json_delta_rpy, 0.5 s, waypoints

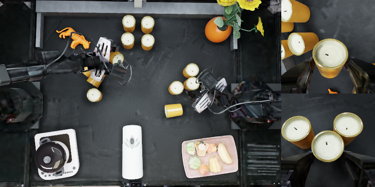R 81 -222 31, 46 47 -75, 70 -71 -2, 48. L 185 88 71, 31 -44 -84, -83 30 -47, 48. Camera -9 6 856, 7 -3 -100, 0 -100 3

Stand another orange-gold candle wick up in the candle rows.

{"right": {"position": {"x": 3.8, "y": -3.3, "z": -4.2}, "rotation": {"roll": -0.8, "pitch": -1.0, "yaw": -0.4}, "grip": 0.10}, "left": {"position": {"x": 2.0, "y": -25.9, "z": 4.9}, "rotation": {"roll": -18.9, "pitch": 10.9, "yaw": 8.9}, "grip": 0.09}}
